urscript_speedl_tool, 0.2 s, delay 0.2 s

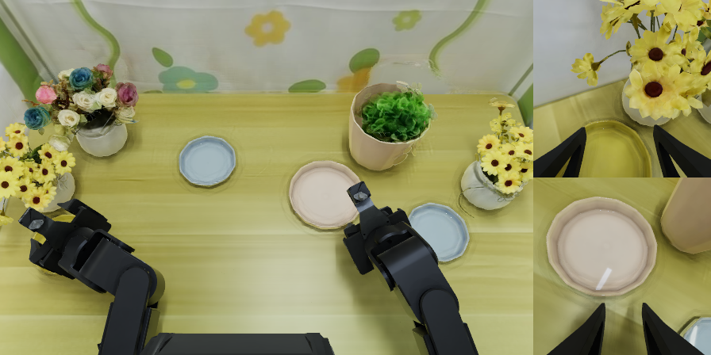R 162 711 289, -15 74 65, 88 -20 43, 35. L -359 693 279, -77 38 51, 50 -14 85, 66. Camera 757, 0 88 47, 100 0 0

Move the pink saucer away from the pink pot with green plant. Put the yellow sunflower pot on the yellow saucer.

speedl(in_tool([0.064, -0.078, 0.026, 0.21, 0.08, -0.26]), a=5) # right
rq_move(164) # right
speedl(in_tool([-0.011, 0.039, 0.003, -0.03, 0.33, 0.17]), a=5) # left
rq_move(54) # left
